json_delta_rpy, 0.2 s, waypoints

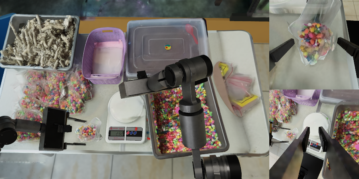R 513 -116 222, 20 36 -91, 32 -90 -28, 18. L 387 117 26, 7 -65 -76, -99 -11 -1, 91. Camera 239 -195 964, 35 11 -93, 8 -99 -8

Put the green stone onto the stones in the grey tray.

{"right": {"position": {"x": -2.2, "y": 0.4, "z": -1.8}, "rotation": {"roll": 0.1, "pitch": 0.3, "yaw": -0.2}, "grip": 0.19}, "left": {"position": {"x": -2.6, "y": 19.5, "z": 21.9}, "rotation": {"roll": 0.4, "pitch": 0.1, "yaw": 0.0}, "grip": 1.00}}
